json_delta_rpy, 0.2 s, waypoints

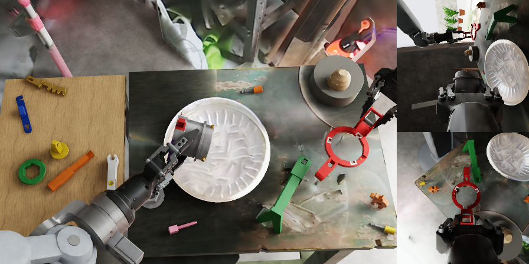R 565 -250 91, -21 21 -95, 65 76 3, 30. L 453 101 167, 78 -60 -17, -8 18 -98, 66. Camera 92 60 959, 43 4 -90, 8 -100 0

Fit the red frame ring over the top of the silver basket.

{"right": {"position": {"x": -3.7, "y": 10.0, "z": 8.6}, "rotation": {"roll": 0.1, "pitch": 0.4, "yaw": 0.5}, "grip": 0.00}, "left": {"position": {"x": -5.8, "y": 1.9, "z": 5.7}, "rotation": {"roll": -7.4, "pitch": 2.9, "yaw": 2.4}, "grip": 0.24}}
